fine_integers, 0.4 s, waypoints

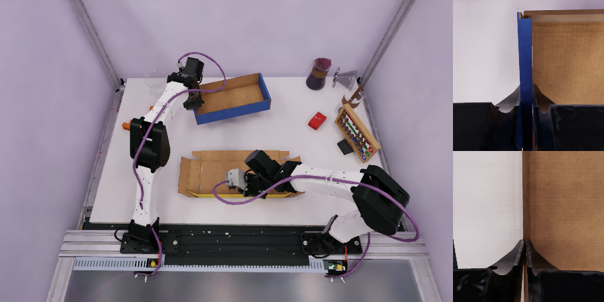R 163 -32 44, 5 58 -82, 100 0 5, 3. L 516 178 101, 52 8 -85, 22 -97 5, 8. Camera -179 25 966, 49 2 -87, 1 -100 -2
16286,-3189,4429,-18741,-19030,-6504,261,51606,17828,10068,-29826,-3569,-8555,802

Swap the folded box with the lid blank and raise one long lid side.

16101,-3484,4122,-18820,-19084,-6129,0,54069,16142,4743,-30247,-79,-8463,0
